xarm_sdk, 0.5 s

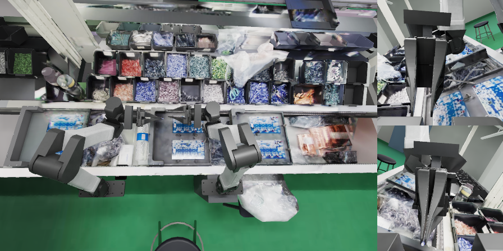R 328 -30 234, -1 100 2, 90 0 44, 24. L 309 20 219, -4 -100 -6, -92 6 -38, 2. Camera 36 -67 956, 31 -6 -95, -1 -100 6
right.set_servo_cartesian([327.8, -29.8, 233.8, 87.3, -63.8, -176.8])
right.set_gripper_position(281)
left.set_servo_cartesian([309.1, 20.0, 219.3, -99.3, -67.6, -173.7])
left.set_gripper_position(23)

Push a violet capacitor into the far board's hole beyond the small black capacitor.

right.set_gripper_position(278)
left.set_servo_cartesian([326.2, 22.2, 235.2, -97.3, -64.0, -172.0])
left.set_gripper_position(0)
